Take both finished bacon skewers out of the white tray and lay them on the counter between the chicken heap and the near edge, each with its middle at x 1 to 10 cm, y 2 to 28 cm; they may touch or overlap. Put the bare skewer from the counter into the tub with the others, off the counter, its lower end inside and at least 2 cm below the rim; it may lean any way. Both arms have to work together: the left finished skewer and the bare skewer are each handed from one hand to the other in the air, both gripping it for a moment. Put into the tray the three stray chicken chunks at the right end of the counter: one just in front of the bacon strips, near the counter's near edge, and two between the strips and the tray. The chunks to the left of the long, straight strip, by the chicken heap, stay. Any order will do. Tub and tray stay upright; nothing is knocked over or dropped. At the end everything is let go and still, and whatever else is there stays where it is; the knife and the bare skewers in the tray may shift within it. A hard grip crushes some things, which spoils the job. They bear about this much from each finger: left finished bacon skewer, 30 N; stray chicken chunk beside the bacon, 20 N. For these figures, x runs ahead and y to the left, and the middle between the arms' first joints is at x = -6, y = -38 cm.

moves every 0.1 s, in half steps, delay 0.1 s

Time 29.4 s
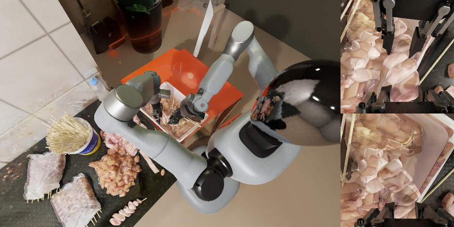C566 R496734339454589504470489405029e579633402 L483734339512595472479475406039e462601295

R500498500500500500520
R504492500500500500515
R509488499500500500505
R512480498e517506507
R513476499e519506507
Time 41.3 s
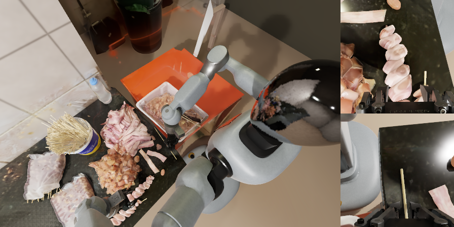C566 R500752296499591458416477452014e558656390 L453740237531594515557494418049e476594202

R501506496
R503508499502498501485
R502510501502500501486
R504506500503500499493
R504506500
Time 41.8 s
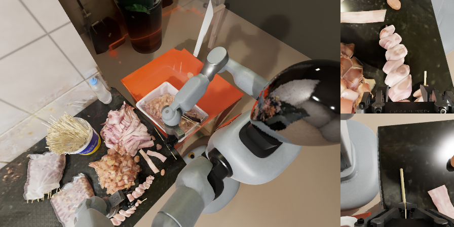C566 R500753296499591459416477451003e558657390 L453740237531594515557494418049e476594202

R504506500
R506506500
R506506500
R506506500
R504504500
R504504500
R506504500
R506504500
R504504500
R504504500
R506504500
R506504500
R504504500
R504492500502496501498
R506480500503494503498
R502476501502494505498
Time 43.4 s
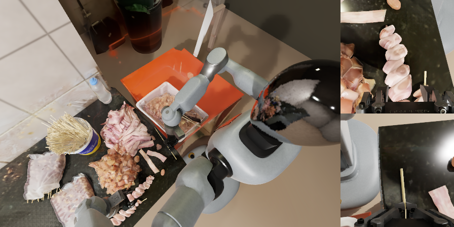C566 R501752296499592460417477449003e558657390 L453740237531594515557494418049e476594202

R497472501501490507498
R499470504503488508498e495458502
R499466504505488509498e495452502
R502470505505488509498
R502472505506482513498
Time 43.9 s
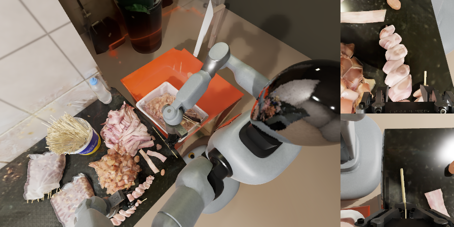C566 R501745297497593463423474442003e558649390 L453740237531594515557494418049e476594202

R502470512509476516498e503454503
R501476509507482514498e501460503
R503480514509480515498
R507480516510474519498
R503478519511472520498
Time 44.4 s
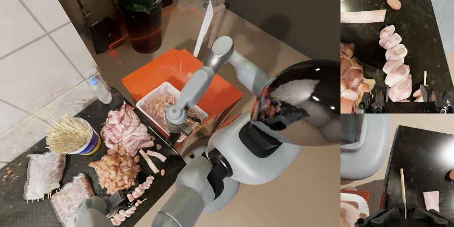C566 R500740300489594468441468426003e560642392 L453740237531594515557494418049e476594202

R508480518511470520498
R506480517511470520498e522488515
R508480518511472520498e526496517
R506478513509472521498
R507478514509472521498
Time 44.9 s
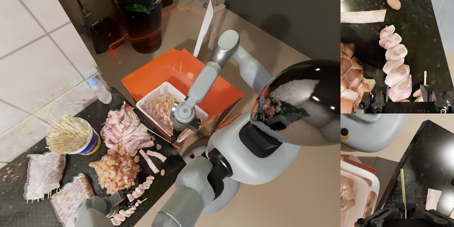C566 R501736305479594474469469410003e565637395 L453740237531594515557494418049e476594202

R506478517510472519498
R508480518512470518498e531500519
R506482517511472520498e533508520
R506480511508476518498
R507484509506480513498
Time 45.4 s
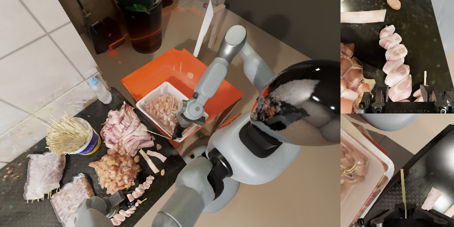C566 R502731310469592477498475403003e571635398 L453740237531594515557494418049e476594202

R505488509506484511498
R502494505504492506498e512508507
R504496500e507512505
R499496497
R498496499
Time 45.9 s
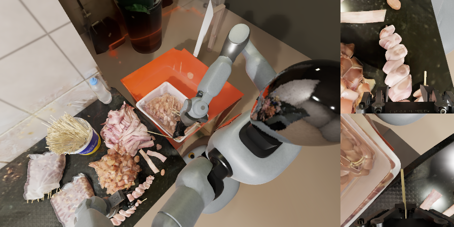C566 R503730311466591477505477403003e575635400 L453740237531594515557494418049e476594202

R498496499
R498496499
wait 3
L494496504e499498502
L483482517500502504500e503490508
L465464533503504510500e509478515
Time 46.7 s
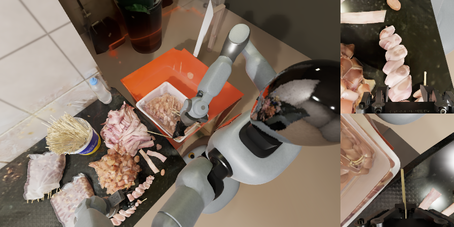C566 R502730311466591477506478403003e575635400 L452739237531594515557494418049e476593203

L456444551502506512500e513466522
L453430569503510514500e515460532
L452420586504514517500e519454538
L460412598502516516500e520450547
L474408612502520516500e521448554
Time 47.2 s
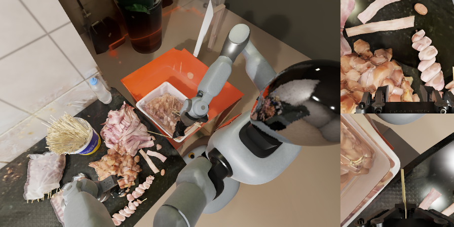C566 R502730311466591477506478403003e575635400 L440720257520597515549504413049e481582212

L490408621500524515500e523448561
L513416628499528513500e523450567
L534426630498530510500e523454572
L554440623497532507500e523460572
L570454615495534507500e523464572
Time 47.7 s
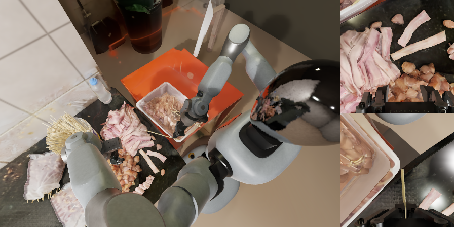C566 R502730311466591477506478403003e575635400 L445698290512599511526508404049e487570229

L583466600494532504500e521470571
L587478584494530500500e519476566
L583488566492526499500e513484559
L573494549492522499500e510488549
L557498534494518498500e508492538
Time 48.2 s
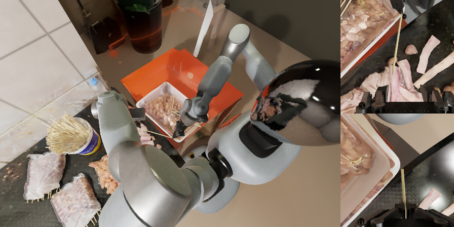C566 R502730311466591477506478403003e575635400 L465693310513599502501502400049e491565243

L534500518496510499500e506496524
L514502508e503498510
L504502501
hold
hold
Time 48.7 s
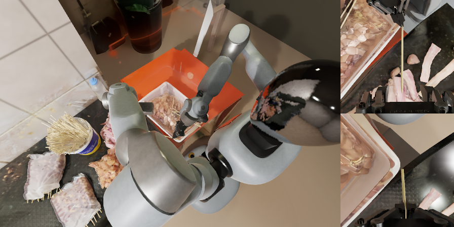C566 R502730311466591477506478403003e575635400 L470693312514599500497500400049e492564248

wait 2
L506520502500500500481
L511538504500500500481
L512532498500502500487
L509526499
L508526501
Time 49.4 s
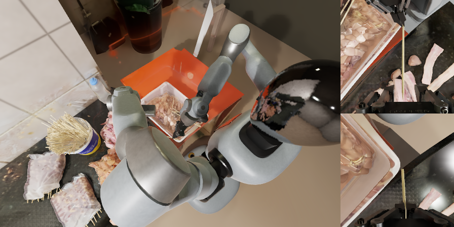C566 R502730311466591477506478403003e575635400 L471699313513599500497501400031e490565250

L509526499
L506520500e483508506
L504514501e484508502
L504512501
L502512501
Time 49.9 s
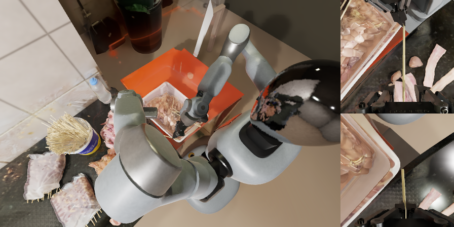C566 R502730311466591477506478403003e575635400 L472704313513599500497501400031e487566252

L503512499
L503512499
L504512500
L502508501
L502504501498500499469
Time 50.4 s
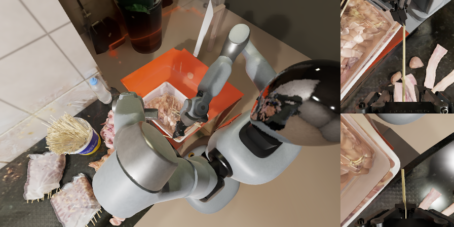C566 R502730311466591477506478403003e575635400 L473706312513599500497500400031e486566253

L501502503500500500469
L499500502500500500482
hold
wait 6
R500500500500500500528
R502500501500500500528
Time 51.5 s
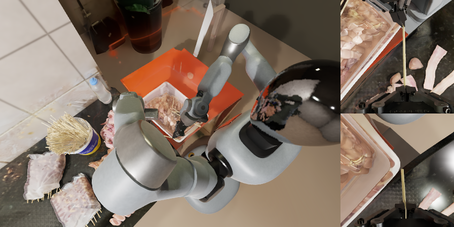C566 R502729311466591477506478403007e575635400 L473707313514599499496500400002e486566254

R505488504500500500522
R509478506500500500507
R502478505
R504478506e515502506
R508474507e519502507
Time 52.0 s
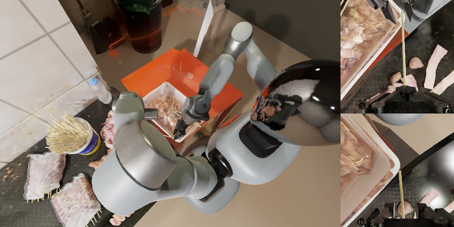C566 R504726313466591477506478403030e577633401 L473707313514599500497500400002e486566254

R506478502
R502486501
R501490503
R499492502
R497496501
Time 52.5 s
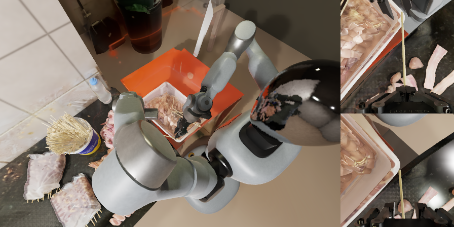C566 R505723313466591477505477403030e579633402 L473707313514599499497500400002e486566254

hold
hold
L476484501501498503499
L454466503500498506499
L425448504499496513499
L410438503500496517499
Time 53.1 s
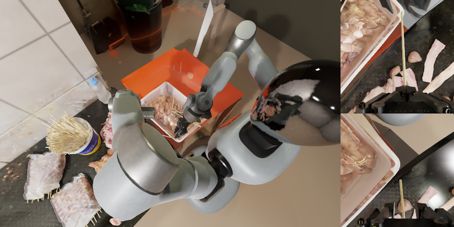C566 R505723313466591477506477403030e580633402 L465701312510600499497499400002e488566252

L400432503500496522499
L398430502497496523499
L397430499497496525499
L395430499498496525499e507498488
L398430498498496525499e502500486
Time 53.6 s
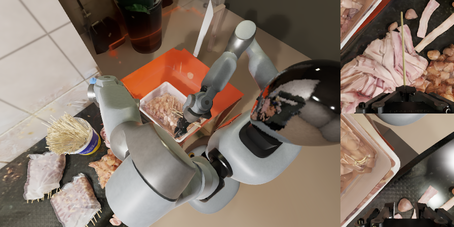C566 R505723313466591477506478403030e580633402 L440684312489599496501496400002e492563251

L399430500498494525499
L399430498498494525499
L398430496498496525499
L401432495498496525499
L403432495497494525499e488504504
